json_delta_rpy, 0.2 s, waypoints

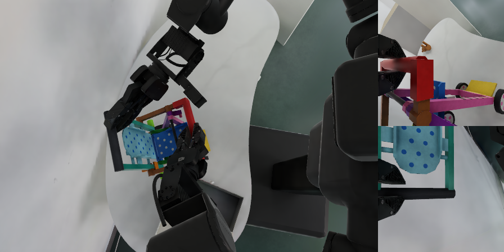R 534 60 398, 51 82 -26, 27 14 95, 20. L 350 14 311, 5 -77 -64, 81 41 -42, 20. Camera 329 160 963, 5 -23 -97, -98 -21 0

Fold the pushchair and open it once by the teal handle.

{"right": {"position": {"x": -14.4, "y": -9.3, "z": -14.0}, "rotation": {"roll": 1.1, "pitch": -2.2, "yaw": -0.3}, "grip": 0.00}, "left": {"position": {"x": 9.8, "y": 2.1, "z": 14.0}, "rotation": {"roll": -6.1, "pitch": 11.5, "yaw": -0.6}, "grip": 0.00}}
